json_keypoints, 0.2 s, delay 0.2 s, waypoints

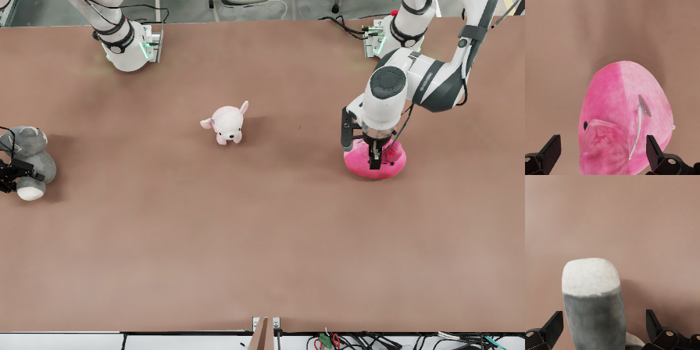R 554 -749 70, 17 56 -81, 32 -81 -49, 88. L 487 340 157, 1 20 -98, -99 11 1, 89. Camera 875 27 1041, -34 -3 -94, 0 100 -3
{"right": {"points": [533.4, -815.7, 167.5, 536.4, -704.7, 96.8, 571.2, -792.4, 43.6]}, "left": {"points": [485.8, 315.4, 274.2, 432.6, 345.8, 157.5, 541.0, 334.2, 156.0]}}

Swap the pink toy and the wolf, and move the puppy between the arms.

{"right": {"points": [529.4, -810.2, 164.9, 533.8, -700.9, 91.6, 567.5, -790.3, 40.4]}, "left": {"points": [485.4, 316.4, 272.7, 433.3, 346.1, 155.4, 541.9, 337.1, 155.5]}}
